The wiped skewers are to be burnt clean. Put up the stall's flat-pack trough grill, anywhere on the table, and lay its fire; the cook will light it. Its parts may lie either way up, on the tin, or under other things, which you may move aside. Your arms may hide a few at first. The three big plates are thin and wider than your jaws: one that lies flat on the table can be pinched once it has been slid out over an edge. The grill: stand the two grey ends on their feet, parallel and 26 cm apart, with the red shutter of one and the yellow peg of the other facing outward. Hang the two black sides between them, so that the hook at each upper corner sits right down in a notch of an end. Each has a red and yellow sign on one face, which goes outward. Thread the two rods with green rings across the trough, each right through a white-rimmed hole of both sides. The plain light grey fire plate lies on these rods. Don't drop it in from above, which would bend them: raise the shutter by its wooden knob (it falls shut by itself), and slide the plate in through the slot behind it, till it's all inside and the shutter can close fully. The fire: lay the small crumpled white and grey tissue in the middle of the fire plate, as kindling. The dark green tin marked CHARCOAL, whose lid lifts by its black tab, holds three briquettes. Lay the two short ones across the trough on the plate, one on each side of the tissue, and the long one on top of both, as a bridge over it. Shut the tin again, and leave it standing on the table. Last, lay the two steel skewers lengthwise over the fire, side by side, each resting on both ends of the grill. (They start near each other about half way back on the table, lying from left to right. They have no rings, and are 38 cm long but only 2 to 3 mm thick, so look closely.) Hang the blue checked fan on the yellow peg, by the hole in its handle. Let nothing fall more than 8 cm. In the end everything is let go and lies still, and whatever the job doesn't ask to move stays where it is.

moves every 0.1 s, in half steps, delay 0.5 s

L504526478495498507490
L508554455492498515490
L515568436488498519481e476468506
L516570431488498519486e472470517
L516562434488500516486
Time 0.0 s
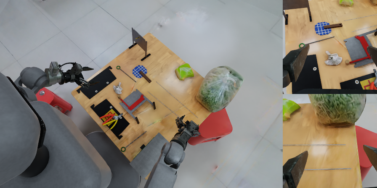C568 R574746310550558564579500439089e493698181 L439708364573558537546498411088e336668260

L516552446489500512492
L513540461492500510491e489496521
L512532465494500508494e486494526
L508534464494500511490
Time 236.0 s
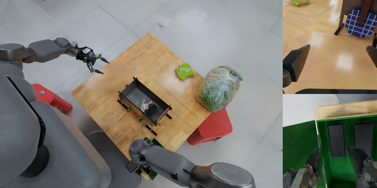C568 R512760250516597484431523568041e560625231 L444746396587539469469494405087e356658354

R500522497500500500492
R500508497500500500492
R500502500500500500484
R500500500500500500484
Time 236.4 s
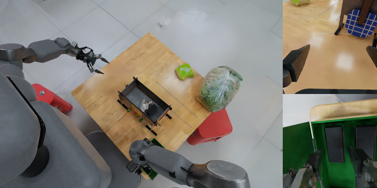C568 R512766250516597484431523568041e560629232 L444746396587539469469494405087e356658354

R500500500500500500484
R500500500500500500492
R500500500500500500492
R500478500500500500492
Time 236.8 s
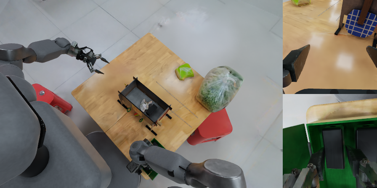C568 R512769250516597484431523568035e559632233 L444746396587539469469494405087e356658354

R500456500
R501442501
R501440504
R501462504
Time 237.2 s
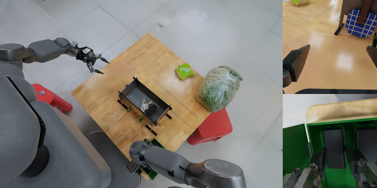C568 R512769250516597484431523568033e559631233 L444746396587539469469494405087e356658354

R501484504
hold
hold
hold
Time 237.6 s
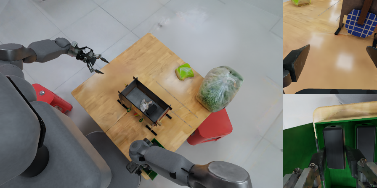C568 R512761249516597483431523568033e560627231 L444746396587539469469494405087e356658354

hold
hold
R494478527501500501490
R490456552504500504490
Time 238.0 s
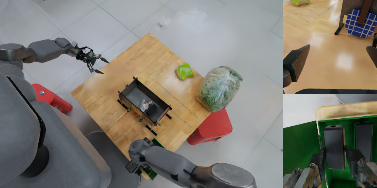C568 R512758250516597484431523568033e560623230 L444746396587539469469494405087e356658354

R489436583510498505490
R488426591508498503490
R486424598510498505490
R488424600510496505490
R491424597510498505490
R491424600510498505490
R491424600508498503490
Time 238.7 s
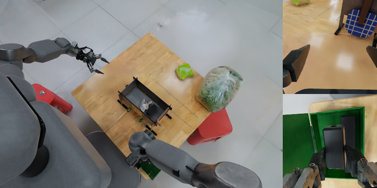C568 R510749259513598485430520569033e560618231 L444746396587539469469494405087e356658354

R489422599508498503490
R488426603510498505490
R489430604510498505490
R487448608510500505490
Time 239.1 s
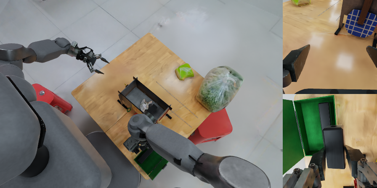C568 R506734277508599490429513569033e559610235 L444746396587539469469494405087e356658354

R486464610510500508490
R487482596508500506490e478488550
R487492584507500505490e478494547
R492496563
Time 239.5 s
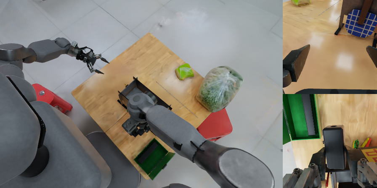C568 R503719295505600494427507568033e557604240 L444746396587539469469494405087e356658354

R493498552503500503490
R488506562504500504490
R485510578507500507490
R481526590507500507490
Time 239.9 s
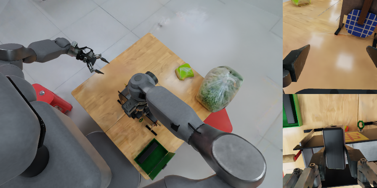C568 R500712314500600500427500568033e553601248 L444746396587539469469494405087e356658354

R484538593505500506490
R485550573504500504490e481566544
R489556556504500504490e487570530
R487574528
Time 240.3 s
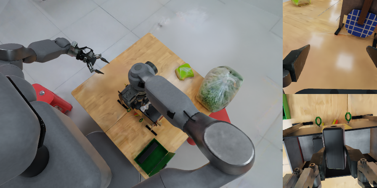C568 R498712326497600502426497568033e550603255 L444746396587539469469494405087e356658354

R492586512
R496592498
R497592494e491578502
R497570494e494572497
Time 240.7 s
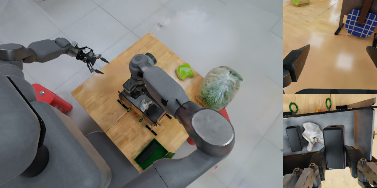C568 R496719343494600507426491567033e546611264 L444746396587539469469494405087e356658354

R490550495
R496532501
R497526500
R497518497e499526496
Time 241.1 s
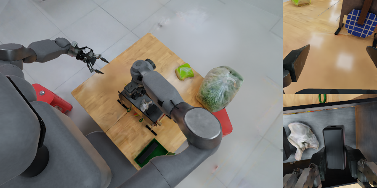C568 R495735346493599508426490567033e544622267 L444746396587539469469494405087e356658354

R499510499e500522494
R494504500500500503514
R499502501500500500510
R500502500500500500507
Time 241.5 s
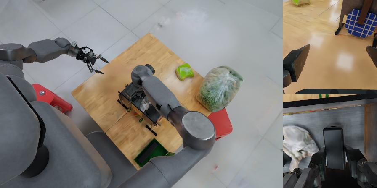C568 R495744345493599507426490567033e543631267 L444746396587539469469494405087e356658354

Re500512497
Re500512497
hold
hold
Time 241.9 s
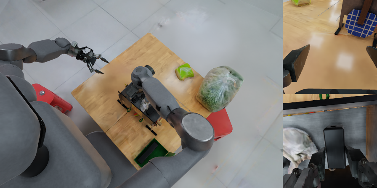C568 R495745345492599507426490567034e543634267 L444746396587539469469494405087e356658354

hold
R501464501
R501428501
R501392507
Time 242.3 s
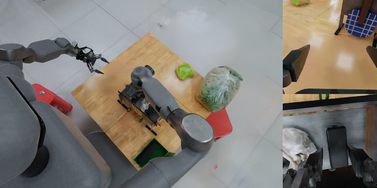C568 R495745345492599507426490567042e543635266 L444746396587539469469494405087e356658354

R501380507e518448487
R510406469499500501500e529458466
R514438431494500505500
R524474398487502506500
R524488389485500508500
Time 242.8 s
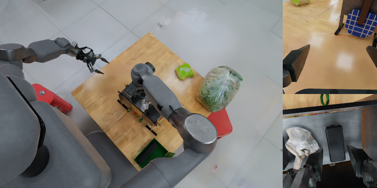C568 R495737344492600505426490567042e545631265 L444746396587539469469494405087e356658354

R523500385484500509500e535470428
R523506385484500509500e529466431
R526518404488500505500
R521528419490502504500
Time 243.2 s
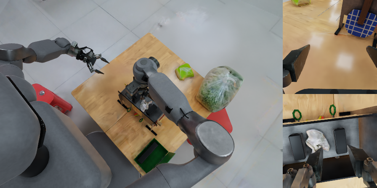C568 R497721335490599502427491568042e550623257 L444746396587539469469494405087e356658354

R510528437491500505500
R505526449493500504500e505490479
R508532447493500504500e505492479
R515540436490500504500
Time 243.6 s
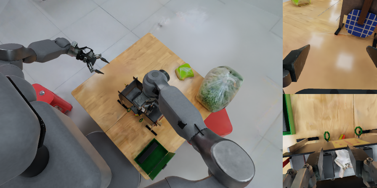C568 R501722313483598491428494569042e557619244 L444746396587539469469494405087e356658354

R515550433491500505500
R511554434491500505500
R507546445491502505500
R505536458493500504500
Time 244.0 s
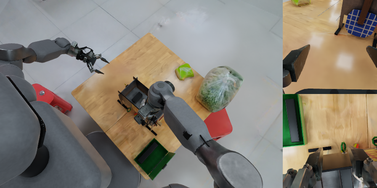C568 R503727301480597486428495570042e559620237 L444746396587539469469494405087e356658354

R508544452493500504500
R510556442493502504500
R511570431490502504500
R509576427488500505500
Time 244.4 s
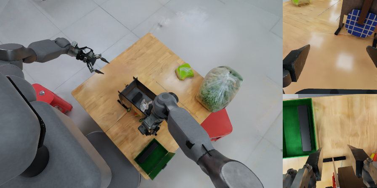C568 R506736289477595481428497570042e560622231 L444746396587539469469494405087e356658354

R509570435490500507500
R509560444491502505500
R508542461494502503500
R503528470
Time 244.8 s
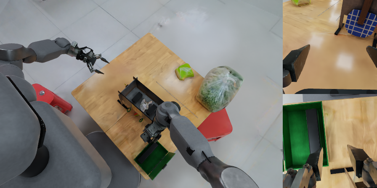C568 R508746280474594477429498570042e561627226 L444746396587539469469494405087e356658354

R501514486
R499506493
hold
hold
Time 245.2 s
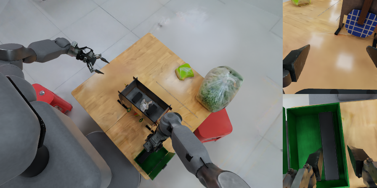C568 R510758268471591471429500570042e561633223 L444746396587539469469494405087e356658354

R499514499
R500528500
R499534499
R497534497
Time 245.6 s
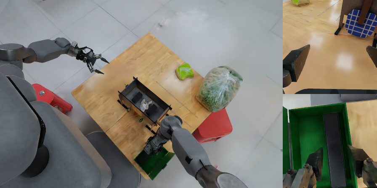C568 R510761266471591471429500571042e560635222 L444746396587539469469494405087e356658354

R496534498
R496534498
R497522500499500501492
R499508499499500501492
R499500501500500500484
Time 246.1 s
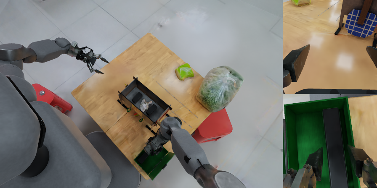C568 R511765266471591471429500571042e560637223 L444746396587539469469494405087e356658354

R499500501500498500484
R499500501500498500484
R499500501500500500484
R499500501500500500492
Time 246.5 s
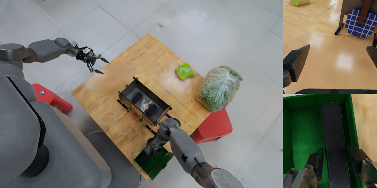C568 R510771266470591470429500571038e559640225 L444746396587539469469494405087e356658354

R500500500500500500492
R500478500500500500492
R500454500
R503442503
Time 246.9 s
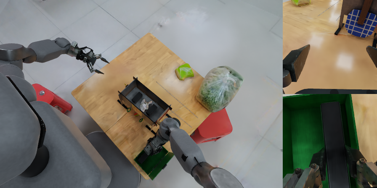C568 R510771266470591470429500570032e559640225 L444746396587539469469494405087e356658354

R503440506
R503462506e506470497
R503486506e503484503
hold
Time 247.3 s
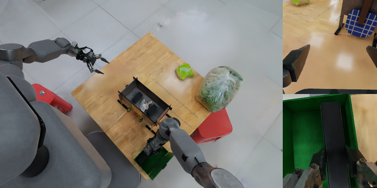C568 R510768265470590470429500570032e559639224 L444746396587539469469494405087e356658354

hold
hold
hold
R499464514500508500490
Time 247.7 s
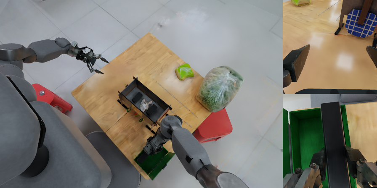C568 R510760266470591470429500571032e560633222 L444746396587539469469494405087e356658354

R497430527500516500490
R503402543501522499490
R502390547501524499490
R504384550504524499490
R503384548504524499490
R503386548503526497490
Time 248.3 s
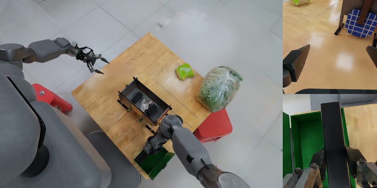C568 R509755266469590470432501573032e561631222 L444746396587539469469494405087e356658354

R502386550503526497490
R503388554503528497490
R504390558503530497490
R502418565504534499490
